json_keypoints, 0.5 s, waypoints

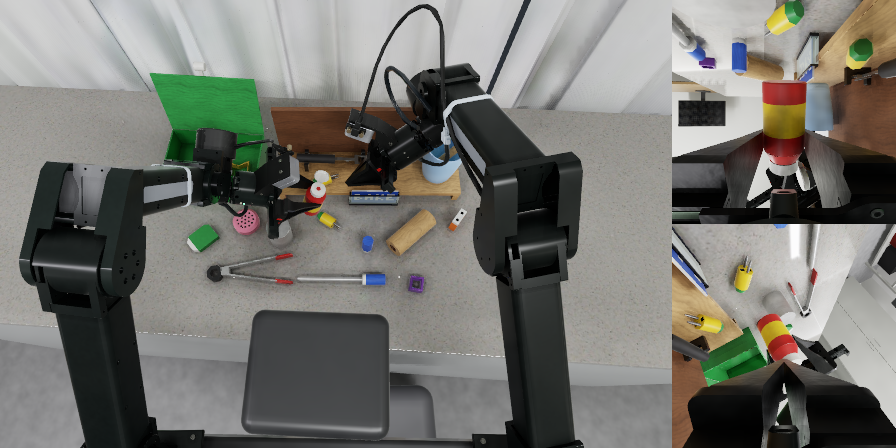R 432 -28 161, -24 76 -60, -87 11 48, 0. L 421 42 125, 8 -91 -40, 100 8 0, 36. Camera 90 -10 814, 37 2 -93, 0 -100 -2
{"right": {"points": [460.1, -119.4, 233.7, 440.4, -29.2, 156.4, 423.0, -27.1, 165.9]}, "left": {"points": [412.4, 151.6, 172.7, 449.2, 44.3, 124.7, 393.6, 39.6, 124.9]}}

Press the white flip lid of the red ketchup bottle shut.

{"right": {"points": [459.6, -119.6, 232.4, 440.1, -28.9, 155.6, 422.2, -26.8, 165.4]}, "left": {"points": [392.8, 116.0, 178.2, 410.1, 11.4, 118.1, 367.8, 12.9, 118.2]}}
